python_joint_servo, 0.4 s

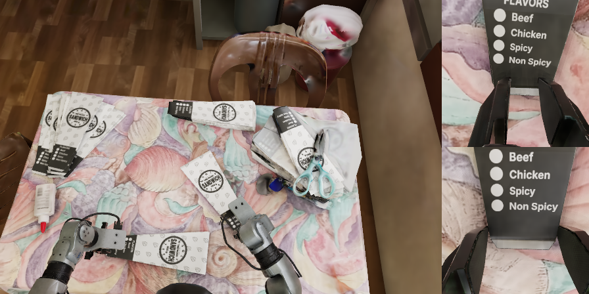R joints -63 -22 29 12 3 91 44, 318 -98 17, 18 19 -97, 61 -79 -5, 55. L joints -35 83 -35 11 -8 1 -71, 234 285 26, 1 -22 -98, -100 -4 0, 24. Camera 71 -39 1061, 44 3 -90, 8 -100 1
right.servo_j([-1.102, -0.390, 0.501, 0.208, 0.053, 1.583, 0.776])
right.gripper.move(0.055)
left.servo_j([-0.606, 1.442, -0.619, 0.200, -0.139, 0.024, -1.237])
left.gripper.move(0.024)

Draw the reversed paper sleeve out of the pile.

right.servo_j([-1.279, -0.188, 0.178, 0.601, 0.568, 1.597, -0.107])
right.gripper.move(0.042)
left.servo_j([-0.606, 1.440, -0.625, 0.194, -0.131, 0.041, -1.233])
